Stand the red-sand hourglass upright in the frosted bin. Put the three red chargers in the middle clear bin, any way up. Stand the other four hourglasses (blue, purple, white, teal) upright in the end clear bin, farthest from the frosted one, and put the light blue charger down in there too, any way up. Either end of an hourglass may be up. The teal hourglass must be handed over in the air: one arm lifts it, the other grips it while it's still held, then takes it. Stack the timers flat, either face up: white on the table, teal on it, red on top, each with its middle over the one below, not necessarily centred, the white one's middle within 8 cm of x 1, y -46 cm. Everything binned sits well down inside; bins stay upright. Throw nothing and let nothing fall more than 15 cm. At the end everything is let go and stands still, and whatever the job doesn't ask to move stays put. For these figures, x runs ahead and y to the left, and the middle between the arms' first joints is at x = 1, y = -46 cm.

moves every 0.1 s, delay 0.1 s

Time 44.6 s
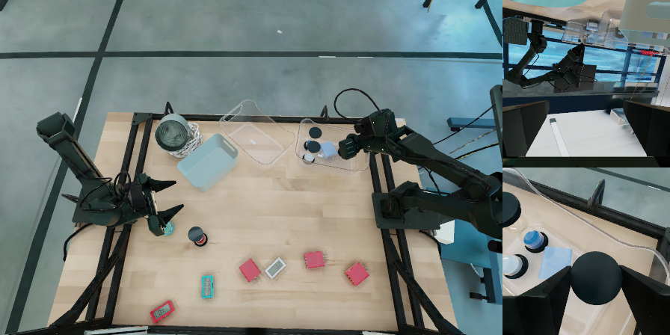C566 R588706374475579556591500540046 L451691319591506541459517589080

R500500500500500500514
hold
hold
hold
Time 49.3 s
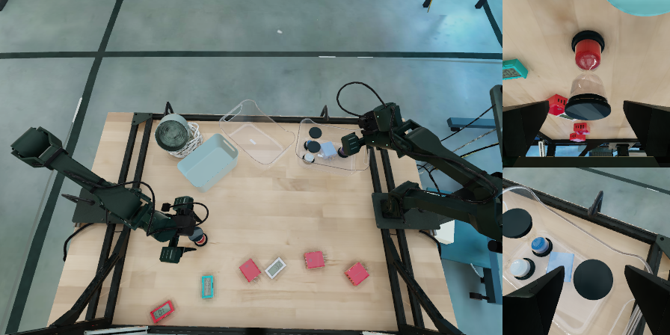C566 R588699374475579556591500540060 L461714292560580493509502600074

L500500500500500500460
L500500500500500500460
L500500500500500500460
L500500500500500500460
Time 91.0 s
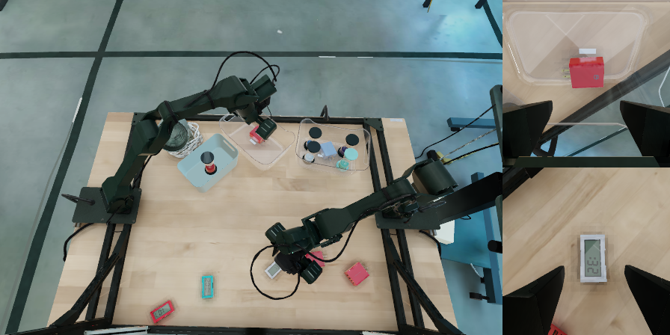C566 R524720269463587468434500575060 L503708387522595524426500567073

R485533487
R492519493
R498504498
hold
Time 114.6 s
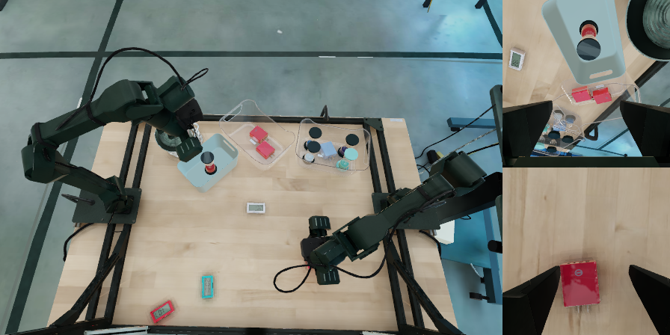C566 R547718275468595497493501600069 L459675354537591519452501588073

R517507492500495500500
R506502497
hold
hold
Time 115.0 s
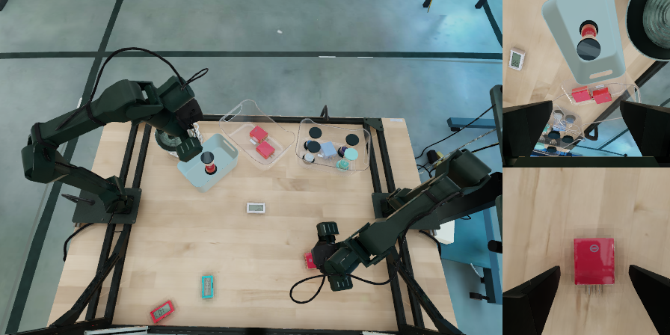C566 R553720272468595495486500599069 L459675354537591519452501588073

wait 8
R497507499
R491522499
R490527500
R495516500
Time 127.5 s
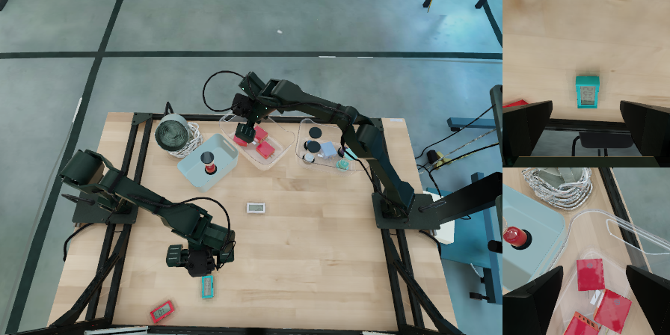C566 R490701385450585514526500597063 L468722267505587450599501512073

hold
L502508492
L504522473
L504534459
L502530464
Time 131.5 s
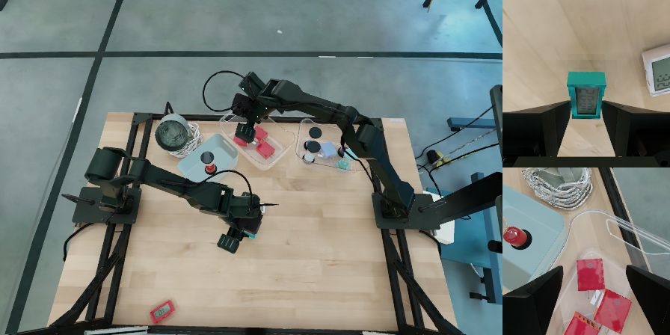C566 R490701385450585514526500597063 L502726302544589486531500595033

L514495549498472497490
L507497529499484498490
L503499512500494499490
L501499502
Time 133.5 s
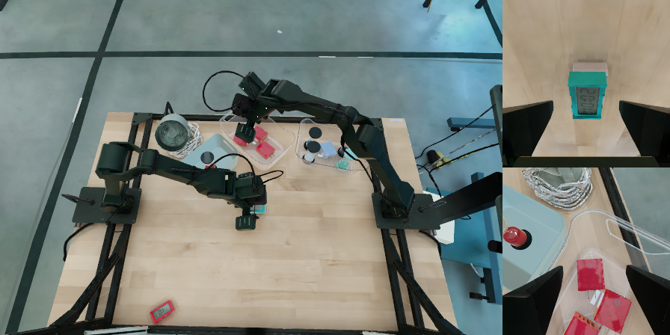C566 R490701385450585514526500597063 L506730319549587500497501600074

hold
hold
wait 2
L500494500
L500488500
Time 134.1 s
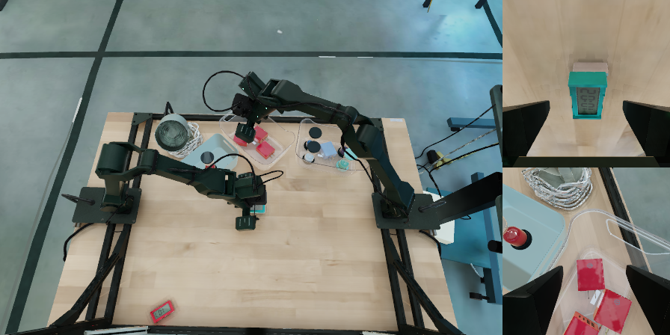C566 R490701385450585514526500597063 L506730319549587500497501600079

L500484500
L500485500
L500487500
L500493500
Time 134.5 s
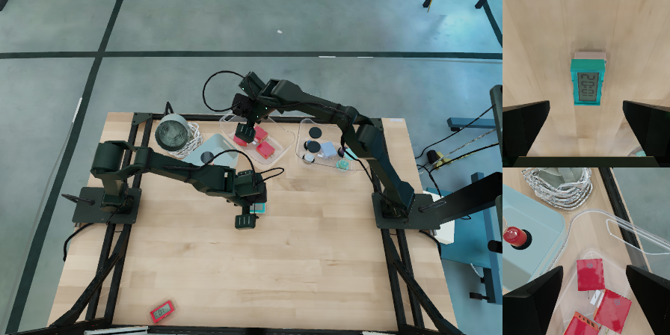C566 R490701385450585514526500597063 L506724319549587500497501600079

L500498500
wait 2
L499499496500502500500
L495500486501507501500
L489501473502515503500
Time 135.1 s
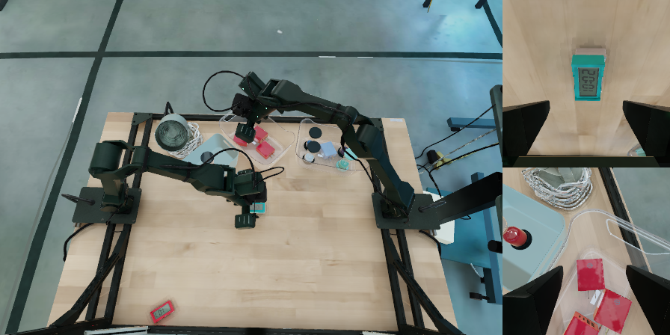C566 R490701385450585514526500597063 L506723318549587500499501600079

L482502460504523504500
L475501451505529505500
L468501444505534505500
L460501440505538505500
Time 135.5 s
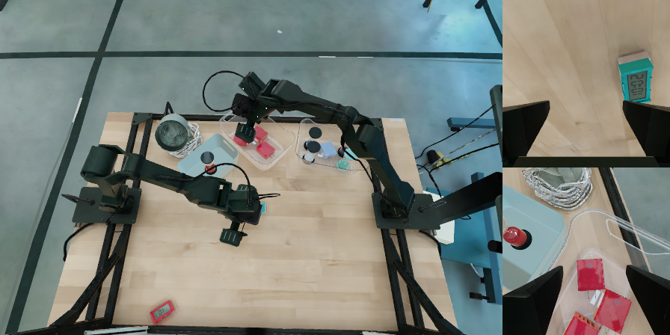C566 R490701385450585514526500597063 L498723302542590489532497595079

L453502440505541505500
L447501442505543504500
L443499446504544504500
L440498452503544503500
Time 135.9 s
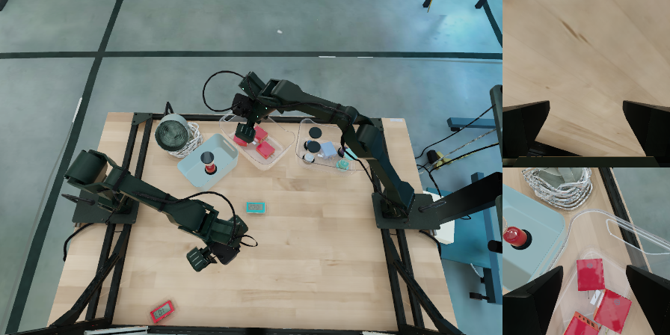C566 R490701385450585514526500597063 L480723279525593475579496561079

L439498459502543503500
L440498466501540502500
L444498473500536502500
L451497480500531502500
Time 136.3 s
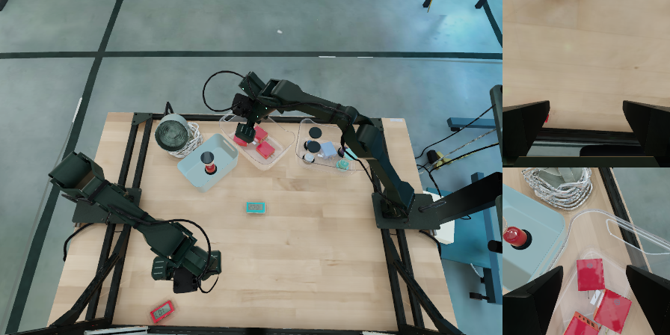C566 R490701385450585514526500597063 L457721262504594467600498507079

L460497486500526502500
L470498491499519501500
L482499496499511501500
L493500498500504500500
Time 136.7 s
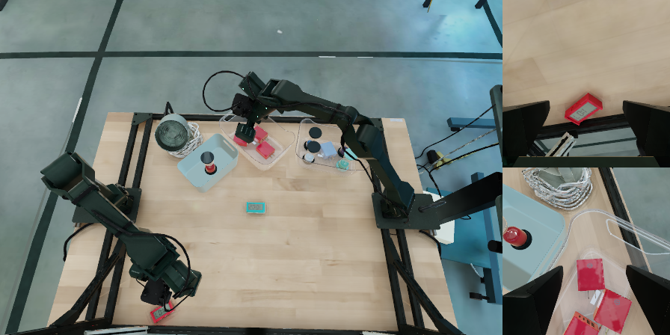C566 R490701385450585514526500597063 L443720256491594467597501475079

hold
hold
hold
hold
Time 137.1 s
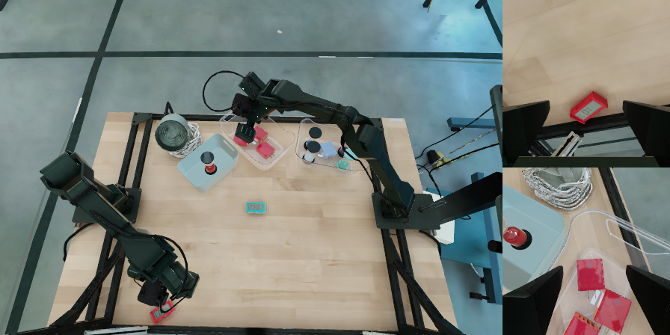C566 R490701385450585514526500597063 L442720256490594467596501473079

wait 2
L498508489
L491526462
L482540442
L481536450
L490517477
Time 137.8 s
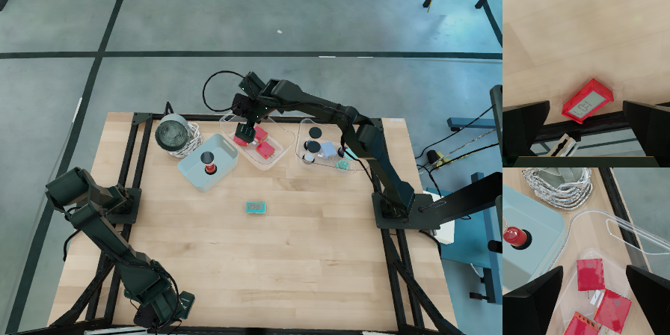C566 R490701385450585514526500597063 L438731241490594468596501473079

L500503495
hold
hold
hold
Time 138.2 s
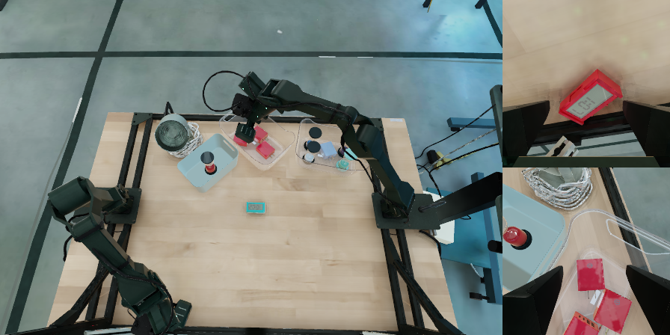C566 R490701385450585514526500597063 L436734238491594468597501474079

hold
L500501500499500500460
L500500500499500500460
L499500499500501500460
L500500500500500500460
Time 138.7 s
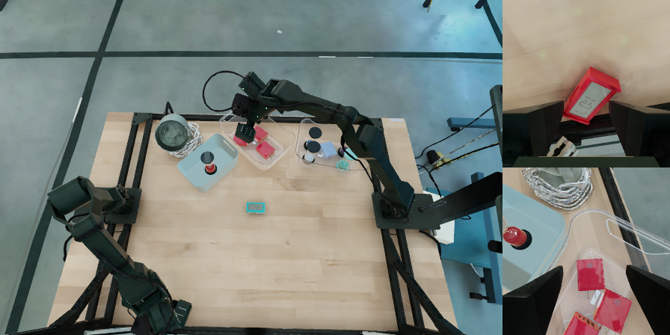C566 R490701385450585514526500597063 L436734237491594467596500474043

L500500500500500500464
L499500500500500501468
L500500500500500501468
L500501500500500500468
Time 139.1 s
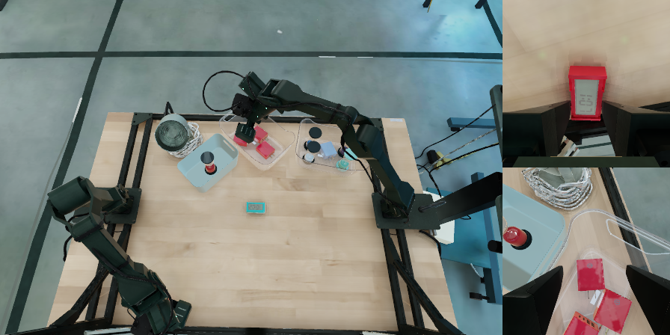C566 R490701385450585514526500597063 L436734237490594467596501473033

L500500500
hold
L500495503
L500489504
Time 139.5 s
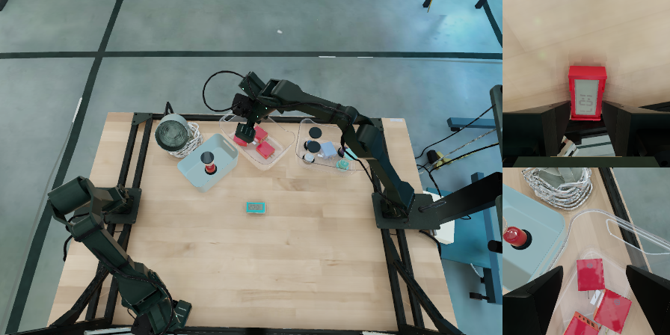C566 R490701385450585514526500597063 L436733238490594467596501473033

L500486505
L500485504
L500485505
L501485505
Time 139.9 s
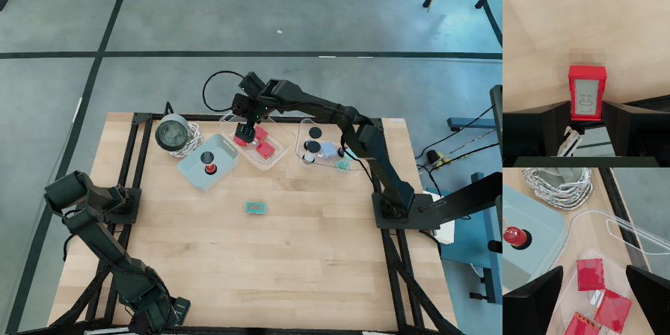C566 R490701385450585514526500597063 L436728240490594468596501474033

L501485505
L500488503
L500494501
L501498500
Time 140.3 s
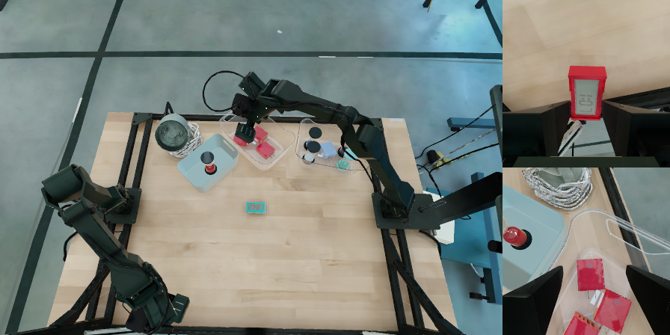C566 R490701385450585514526500597063 L436724241490594468596501474033

hold
hold
L500498499
L500498499
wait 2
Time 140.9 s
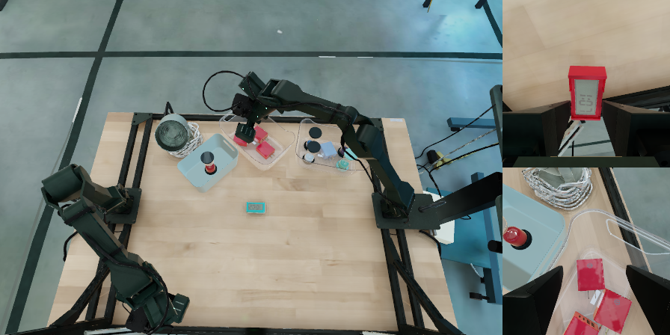C566 R490701385450585514526500597063 L436723241490594467596501474033

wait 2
L505500501500497500490
L519500505501490500490
L538499512501480500490
L557498521502469500490
L570498533502460501490
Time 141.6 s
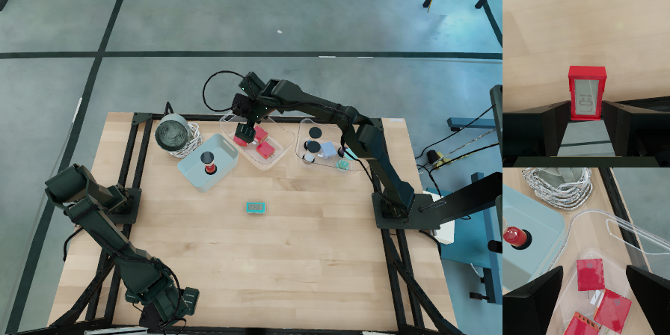C566 R490701385450585514526500597063 L446723245497594467600501492033

L578497545502454501490
L581497558501450501490
L580497571501448500490
L574497581500448500490
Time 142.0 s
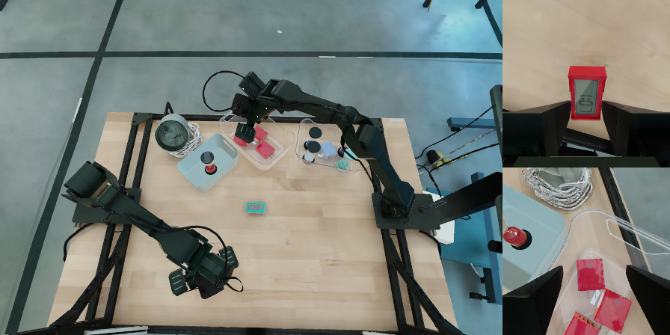C566 R490701385450585514526500597063 L476722265516595474584501554033

L565496588499449499490
L553496589499451498490
L540497584499456498490
L528498573499464498490
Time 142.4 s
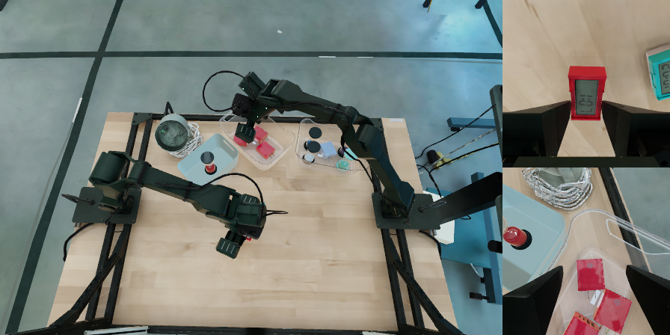C566 R490701385450585514526500597063 L499721300530595491530500596033

L518498557499474499490
L510498534499485499490
L503500513499494500490
hold
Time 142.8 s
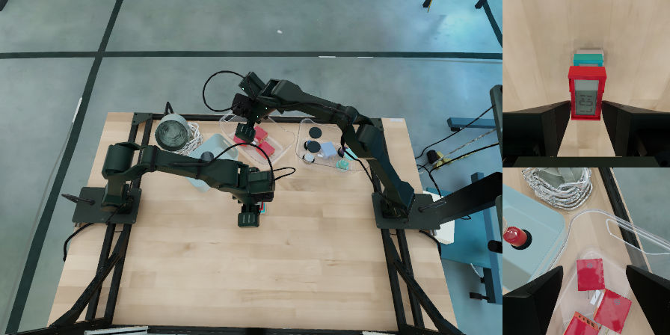C566 R490701385450585514526500597063 L505720319533594500497500600033

hold
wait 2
L501505500
L501516500
L500520500
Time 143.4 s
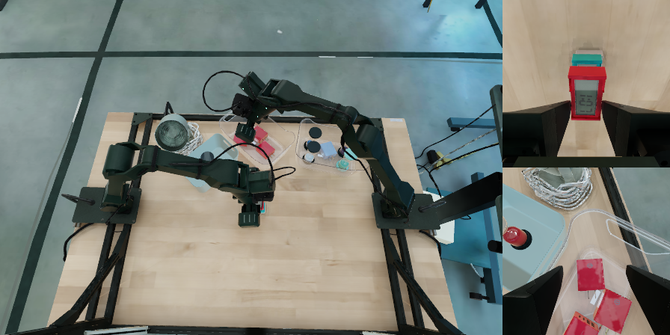C566 R490701385450585514526500597063 L505721319533594500497501600033

L499513500
L499503500
hold
hold
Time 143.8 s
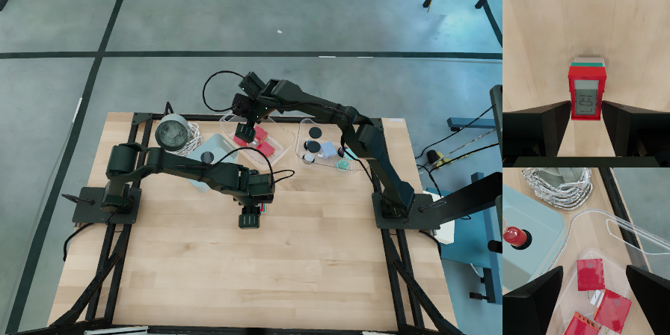C566 R490701385450585514526500597063 L505726319533594500497501600033

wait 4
L500500500500500500530
L500501499500500500530
L500500500500500500526
L501500500500500500508
hold
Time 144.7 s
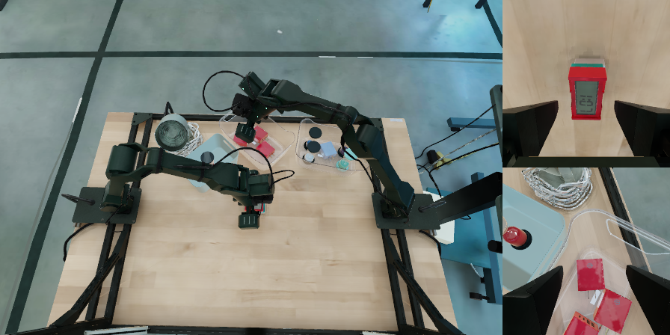C566 R490701385450585514526500597063 L505726319533594500497501600061

hold
hold
L499494500
L499488500
L500484500
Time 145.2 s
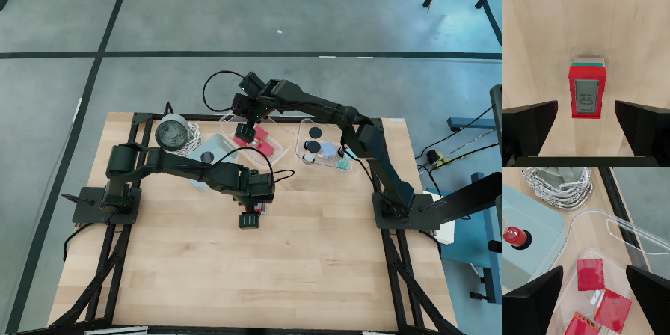C566 R490701385450585514526500597063 L505725319533595500497501600062

L501484500
L500487500
L500493500
L500497500
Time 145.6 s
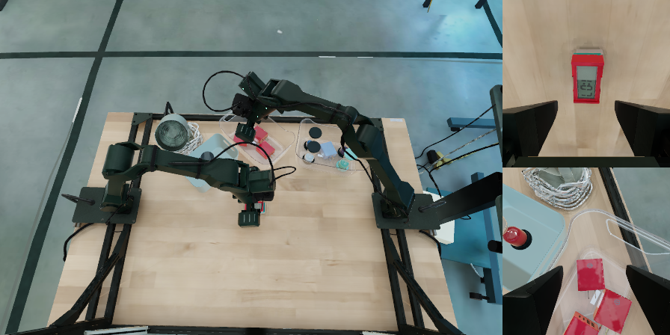C566 R490701385450585514526500597063 L505719319533595500497501600062

hold
hold
L495493500
L479477500
L459461501
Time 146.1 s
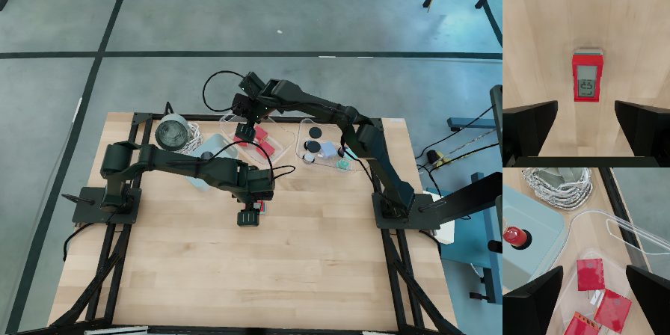C566 R490701385450585514526500597063 L503717319533594500497501600062

L443455501
L438458501
L443468501
L461481501
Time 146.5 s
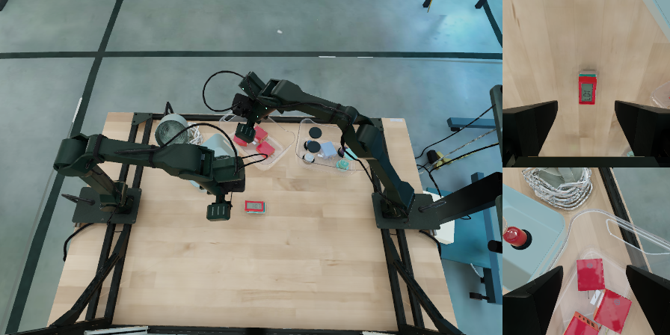C566 R490701385450585514526500597063 L482699319533594500497501600062

L483493501
L496498501
hold
hold
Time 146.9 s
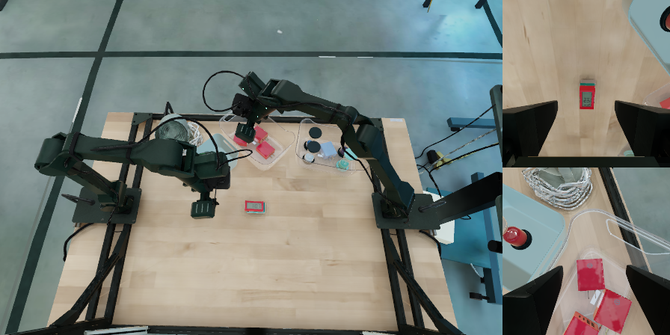C566 R490701385450585514526500597063 L475696320533594500497501600062

hold
hold
hold
hold
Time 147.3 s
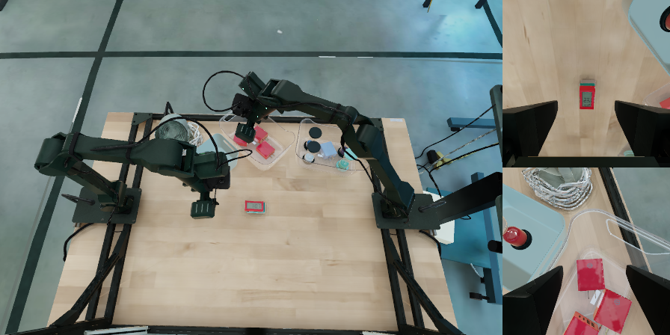C566 R490701385450585514526500597063 L475696320533594500497501600062

hold
hold
hold
hold
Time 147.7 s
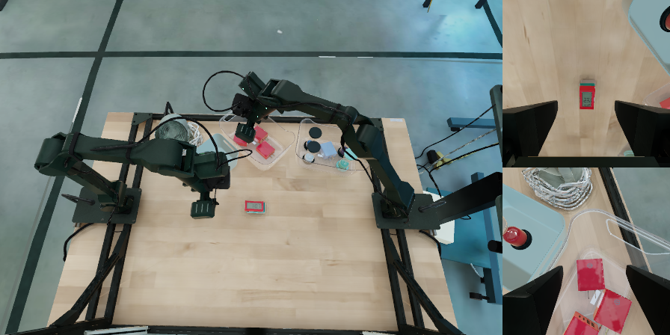C566 R490701385450585514526500597063 L475696320533594500497501600062

hold
hold
hold
hold
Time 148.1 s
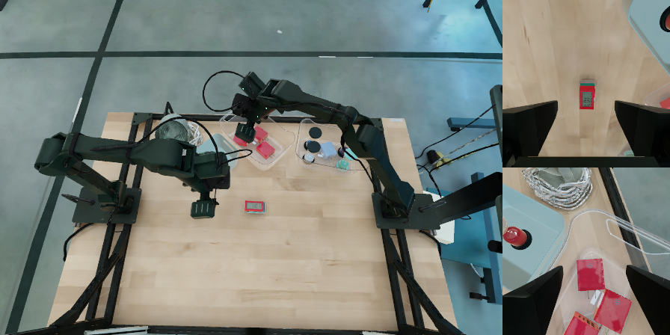C566 R490701385450585514526500597063 L475696320533594500497501600062

done
